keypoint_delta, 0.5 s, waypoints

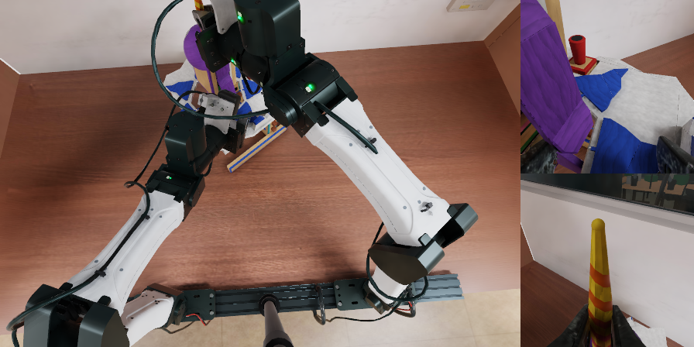R -94 343 388, -62 19 76, 77 1 64, 11. L -55 549 338, 44 31 84, 89 0 -46, 58. Camera 786, 0 95 32, 100 0 0

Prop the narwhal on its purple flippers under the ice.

R506537508507496507489496492 L503501501500500499510499498
